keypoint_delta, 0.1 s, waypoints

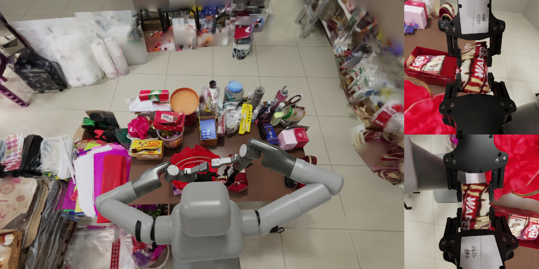R 117 1098 350, -38 91 -20, -5 19 98, 49. L 76 1115 346, 93 36 -2, 4 -18 -98, 50. Camera 1334, -1 87 49, 100 1 0

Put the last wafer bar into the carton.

R500500501500500504501499494 L500499500501497481499504519
